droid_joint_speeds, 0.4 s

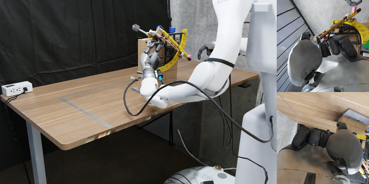R joints -92 -54 -31 -153 -62 -61 -2, 369 -178 159, 43 -1 -90, -81 43 -39, 38, tips -83 -140 224, -80 -186 225, -38 -138 130, -17 -140 127, 0 -149 119. L joints 73 30 12 -92 -68 -24 -51, 384 154 290, -26 -73 63, 90 -42 -11, 26, tips -55 152 218, -55 187 219, -22 149 125, -2 151 121, 15 158 110. Camera -520 1135 496, 69 -64 -32, -68 -73 0

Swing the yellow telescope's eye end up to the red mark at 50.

[0.00, 0.00, 0.00, 0.00, 0.00, 0.00, 0.00, 0.58, 0.000, 0.000, 0.000, 0.000, 0.000, 0.000, 0.000, 0.000, 0.000, 0.000, 0.000, 0.000, 0.000, 0.000, 0.000, -0.04, -0.10, -0.01, 0.08, 0.07, -0.17, -0.05, 0.69, 0.000, 0.000, 0.000, 0.000, 0.000, 0.000, 0.000, 0.000, 0.000, 0.000, 0.000, 0.000, 0.000, 0.000, 0.000]
